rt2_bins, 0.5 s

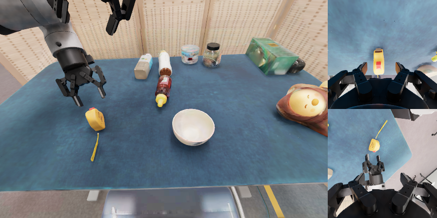R 399 176 292, -6 59 -81, -73 52 44, 85. L 413 278 73, -52 -38 -77, 44 -89 14, 68. Camera 105 -5 357, 69 8 -72, 9 -100 -3

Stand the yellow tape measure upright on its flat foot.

0 128 128 128 128 128 128 1 130 129 133 128 128 128 50
